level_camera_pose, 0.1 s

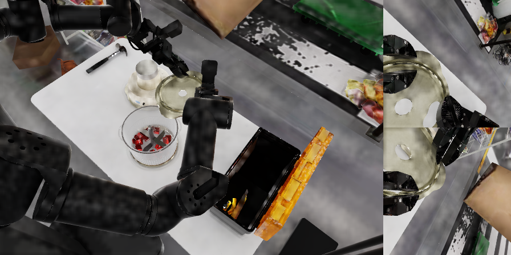R 55 807 674, 4 64 77, 100 3 -8, 6. L -28 811 770, 61 80 -2, -3 -1 -100, 22. Camera 1024, 0 85 53, 100 0 0
R514702419504564577600503492006 L493703442561580498497499400022

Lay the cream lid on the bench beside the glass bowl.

R514702418504564577600503492000 L493704442560580498497499400024
